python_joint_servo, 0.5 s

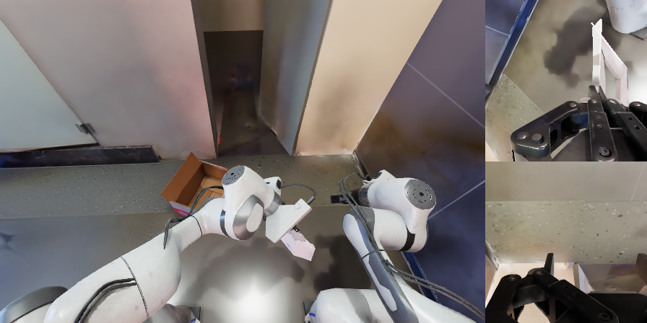R joints -4 -63 -8 -162 -3 127 -9, 346 -367 392, 47 2 -88, 0 100 2, 88. L joints -39 -26 -13 -137 -44 131 -57, 234 -153 407, -11 -59 -80, -48 73 -48, 2. Camera -46 31 1106, 65 -1 -76, -4 -100 -1
right.servo_j([-0.074, -1.094, -0.135, -2.820, -0.050, 2.214, -0.157])
right.gripper.move(0.088)
left.servo_j([-0.689, -0.458, -0.228, -2.393, -0.769, 2.279, -0.996])
left.gripper.move(0.002)

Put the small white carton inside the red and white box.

left.servo_j([-0.537, -0.428, -0.118, -2.060, -0.599, 1.956, -1.182])
left.gripper.move(0.000)
